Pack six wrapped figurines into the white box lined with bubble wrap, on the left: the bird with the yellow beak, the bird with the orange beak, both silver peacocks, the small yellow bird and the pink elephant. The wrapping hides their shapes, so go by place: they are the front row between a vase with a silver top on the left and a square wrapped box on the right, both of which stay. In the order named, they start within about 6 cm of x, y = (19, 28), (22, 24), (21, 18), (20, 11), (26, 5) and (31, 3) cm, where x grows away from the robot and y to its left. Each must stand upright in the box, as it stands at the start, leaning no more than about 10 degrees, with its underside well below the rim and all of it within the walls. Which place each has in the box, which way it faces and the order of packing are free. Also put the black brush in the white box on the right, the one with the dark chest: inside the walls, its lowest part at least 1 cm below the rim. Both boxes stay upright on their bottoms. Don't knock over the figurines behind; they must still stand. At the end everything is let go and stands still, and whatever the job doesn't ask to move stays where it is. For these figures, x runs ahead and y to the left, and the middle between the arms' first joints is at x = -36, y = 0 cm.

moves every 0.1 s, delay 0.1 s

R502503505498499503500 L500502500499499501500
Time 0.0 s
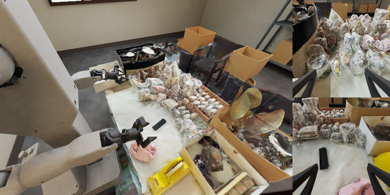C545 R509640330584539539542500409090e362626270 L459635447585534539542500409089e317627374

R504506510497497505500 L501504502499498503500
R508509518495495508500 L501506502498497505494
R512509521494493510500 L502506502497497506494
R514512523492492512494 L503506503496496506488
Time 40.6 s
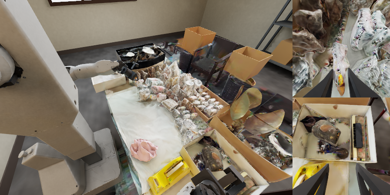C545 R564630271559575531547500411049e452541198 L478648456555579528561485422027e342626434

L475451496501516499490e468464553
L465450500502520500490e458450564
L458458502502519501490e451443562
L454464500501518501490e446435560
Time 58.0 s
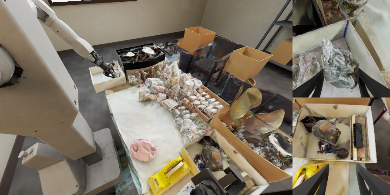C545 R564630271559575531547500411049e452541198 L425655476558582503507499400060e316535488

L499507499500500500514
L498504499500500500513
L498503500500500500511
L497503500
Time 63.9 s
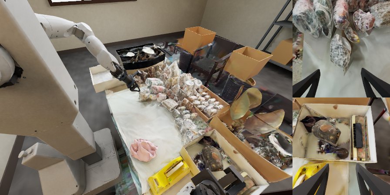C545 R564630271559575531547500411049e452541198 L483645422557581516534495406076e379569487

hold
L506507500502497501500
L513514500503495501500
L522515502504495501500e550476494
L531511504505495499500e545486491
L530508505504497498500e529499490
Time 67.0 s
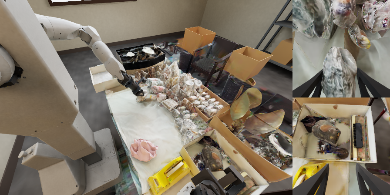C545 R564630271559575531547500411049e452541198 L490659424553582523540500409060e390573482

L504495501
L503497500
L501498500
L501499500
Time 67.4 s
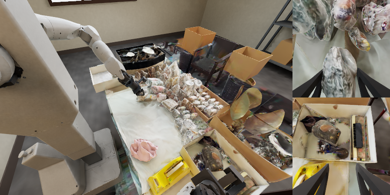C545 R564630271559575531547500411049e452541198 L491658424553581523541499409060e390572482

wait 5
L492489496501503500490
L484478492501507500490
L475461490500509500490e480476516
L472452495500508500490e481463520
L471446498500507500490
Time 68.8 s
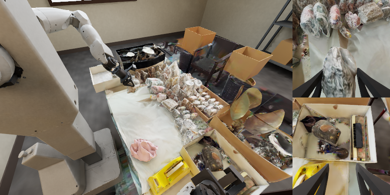C545 R564630271559575531547500411049e452541198 L474629419559580513524498403059e377553492

L472497509
L472499509
L470501511500499501490
L461502514
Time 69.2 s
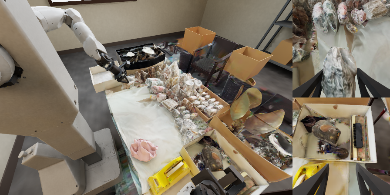C545 R564630271559575531547500411049e452541198 L465627424558580514524500403059e366551494

L468506513e455508498
L470505513500498502490e455508496
L466505512e451504494
L453508512499499502490e442496493
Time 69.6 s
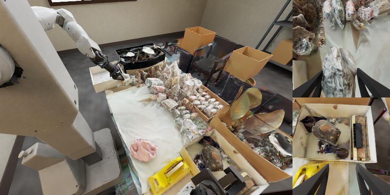C545 R564630271559575531547500411049e452541198 L455625429559579516526500403059e348551494

L457510514499497503490e450493493
L459508516500497503490e453489492
L462506514
L459504512499499502490
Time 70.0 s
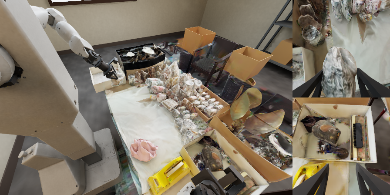C545 R564630271559575531547500411049e452541198 L442626434558580516527500404059e331549491

L467505512499497503490
L471502514
L469502513
L462501515500498501490
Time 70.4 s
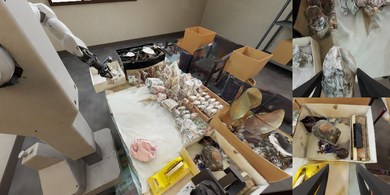C545 R564630271559575531547500411049e452541198 L431626439557580516528499404059e318542488

L468503515501497502490
L472503515500498501490e480470491
L473501516e481463490
L462503522499498501490e476453485
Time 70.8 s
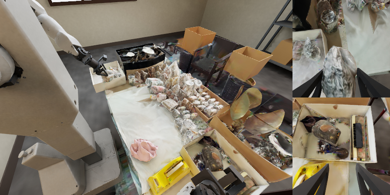C545 R564630271559575531547500411049e452541198 L423626444557580518530500405059e307533484

L457507523499497503490e476454485
L455507532500497504490e474450482
L458504537501497503490e476451480
L459505541501496503490e479455480
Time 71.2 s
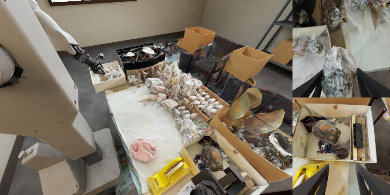C545 R564630271559575531547500411049e452541198 L416626448558580517531498405059e302524481

L471504530501497503490
L481503527501498502490
L486502526499499500490
L482502534
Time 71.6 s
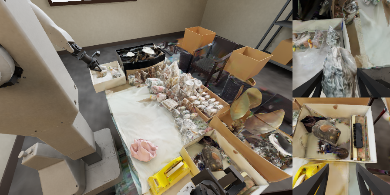C545 R564630271559575531547500411049e452541198 L405627461556581518533498406059e296511475

L482501532502497501490
L483501531502497502490
L485502528499498501490
L484502534e500485495
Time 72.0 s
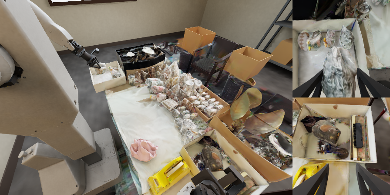C545 R564630271559575531547500411049e452541198 L400627472555581521535500406059e293506471

L485501531501497501490e501487497
L483503530501496501490
L481506528499497502490
L482503535
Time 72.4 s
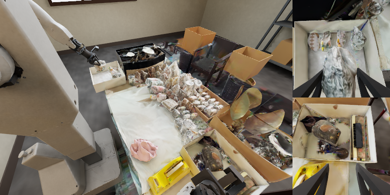C545 R564630271559575531547500411049e452541198 L396627484556580520536499407059e293502470

L486501529501497501490
L485508527501497501490
L486516524
L486518527499498501490
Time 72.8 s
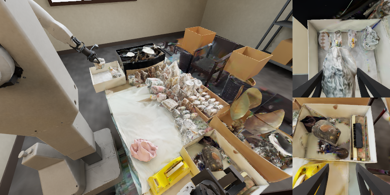C545 R564630271559575531547500411049e452541198 L391628495555580522538500407059e292501469

L491527518
L496535506
L500531497e515516516
L499529495e515514515
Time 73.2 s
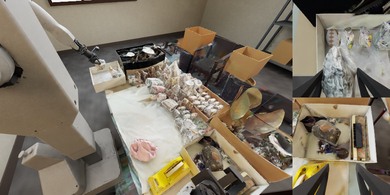C545 R564630271559575531547500411049e452541198 L388638503554580524540501408059e295506473

L498528497
L495521501
L497519499
L499519497
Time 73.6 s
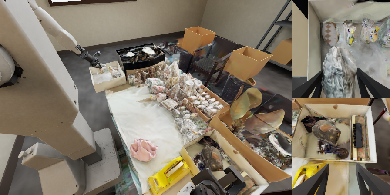C545 R564630271559575531547500411049e452541198 L388646502554581523540500408059e299512477

L497520499
L497515498
L498512498
L499510499
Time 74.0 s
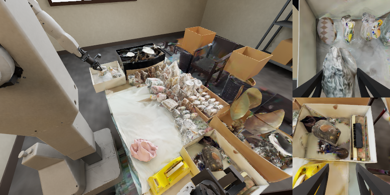C545 R564630271559575531547500411049e452541198 L389651501555581522539499408059e301516479

L496511501e508504506
L495512500e508503505
L495513497
L494514497
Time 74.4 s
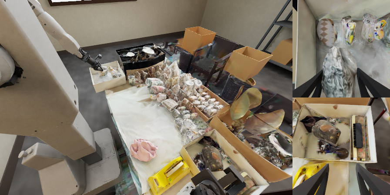C545 R564630271559575531547500411049e452541198 L389653502555580523539499408059e303517480

L496511498
L497506500500499500514
L496505499500499500513
L496505499499499501511
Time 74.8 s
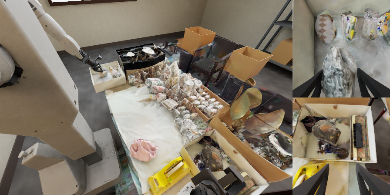C545 R564630271559575531547500411049e452541198 L389656502555580523539499408065e303518481

L495505499
L495505498
L495505499
L496504498
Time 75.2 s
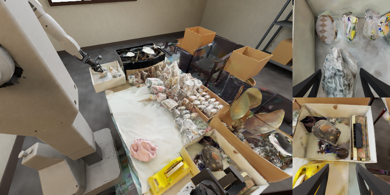C545 R564630271559575531547500411049e452541198 L389656502555580523539499408071e303519481

L498503499
hold
hold
hold
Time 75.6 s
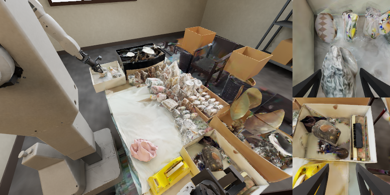C545 R564630271559575531547500411049e452541198 L388657501555581523539499408071e303518481

hold
L496486499
L493473497
L488455494
L487445497
L491460497
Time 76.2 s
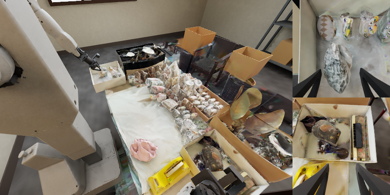C545 R564630271559575531547500411049e452541198 L385647499554581522540499408071e301511478

L507477491502502499500
L522489481501504498500
L531490468499506497500
L534493470500506497493e508506507
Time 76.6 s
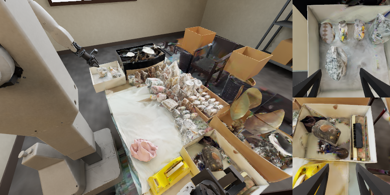C545 R564630271559575531547500411049e452541198 L387638495555581522538500407071e298503474

L532498474501506498493e510511510
L529503472500506499495
L518505477498504500500
L522502478499504499495
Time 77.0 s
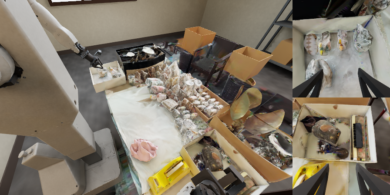C545 R564630271559575531547500411049e452541198 L399637485558579518531499405064e301507478

L527500478501505498495
L531500474500505498500
L524501477499504498500
L524500479499504498500
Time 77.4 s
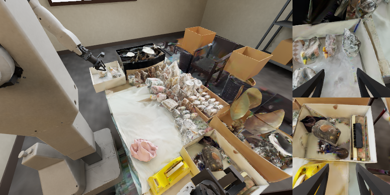C545 R564630271559575531547500411049e452541198 L408638478560579516526499404060e304514480

L527499479500504498500
L533499476501505497500
L526499477500504497500
L524500477499503498493
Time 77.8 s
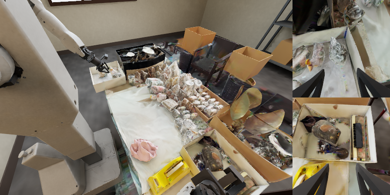C545 R564630271559575531547500411049e452541198 L418638470562577513522499402060e307521483

L527500479499502499493
L533500477499502498500
L527499478499502497500
L524501479
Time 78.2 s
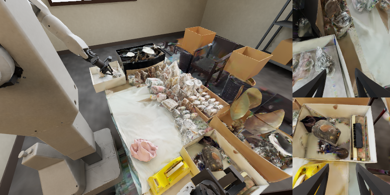C545 R564630271559575531547500411049e452541198 L427639463564576511519498402053e311531486

L526501480499500499500
L533501476
L527500479498501497500
L526501480498499498500
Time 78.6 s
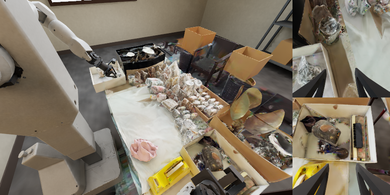C545 R564630271559575531547500411049e452541198 L437640455564576510519497402053e317541488

L527502484498497499500
L533503479498497498500
L527500479498499497500
L525501480498498498500
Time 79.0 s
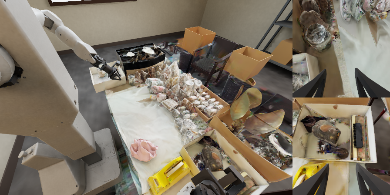C545 R564630271559575531547500411049e452541198 L446641449565575511523495403053e325553489

L527503483498496499500
L534503481497495499500e525542493
L527501479497498498500e518534493
L523506479497497499500e519534492
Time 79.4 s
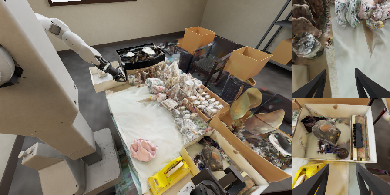C545 R564630271559575531547500411049e452541198 L457641443566574513528492404053e333565488

L521513477497496501500
L531508477497495499500
L525501479497497498500
L526499481497497498500
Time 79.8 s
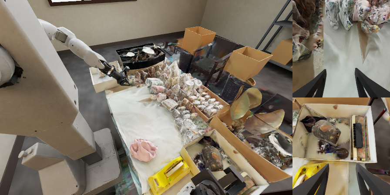C545 R564630271559575531547500411049e452541198 L465645435564575514533489406053e341577484

L528501484498495499500
L535503482498494499500
L527500479497498498500
L526500479497498497500
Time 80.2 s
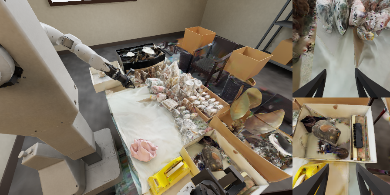C545 R564630271559575531547500411049e452541198 L475647429563576517540487409053e351587479

L527502485498495498500
L532503484498494499500
L527499479497497498500e530511491
L523497484498497498500
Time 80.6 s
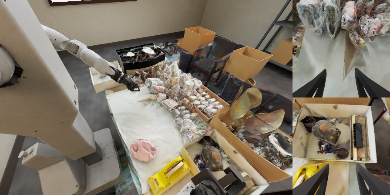C545 R564630271559575531547500411049e452541198 L484649422563576518544484412053e361594475

L521497493499497499500
L525494500500495498500e553458519
L527492498501495497500e556457517
L526492496500496497500e553462513
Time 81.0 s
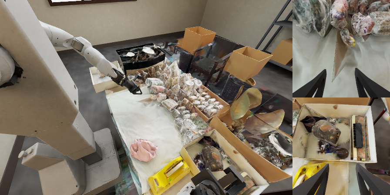C545 R564630271559575531547500411049e452541198 L487651418563576516545481413053e370591477

L523494494500497498500e547468508
L523493496500497498500e541474505
L522491498501497498500e533479502
L520491498501498497500e525486500
